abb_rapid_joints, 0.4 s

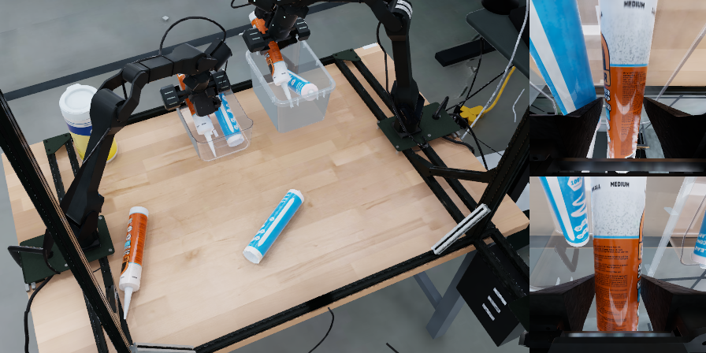R joints -43 105 94 -59 8 42, 309 -173 172, 33 15 -93, -8 99 13, 46. L joints 29 126 105 -54 -25 121, 296 69 94, 48 -1 -88, 0 100 -1, 59. Camera -843 352 1225, 56 -25 -79, -40 -91 0
T_ROB_R: MoveAbsJ [-43.0,105.0,94.3,-59.1,8.3,41.6], vmax, fine, tool0;
T_ROB_R: g_MoveTo 46.3;
T_ROB_L: MoveAbsJ [29.4,126.0,105.0,-53.6,-25.3,120.9], vmax, fine, tool0;
T_ROB_L: g_MoveTo 58.7;

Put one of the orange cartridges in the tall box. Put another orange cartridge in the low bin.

T_ROB_R: MoveAbsJ [-39.1,101.2,80.4,-46.4,14.5,44.8], vmax, fine, tool0;
T_ROB_R: g_MoveTo 32.1;
T_ROB_L: g_MoveTo 58.6;
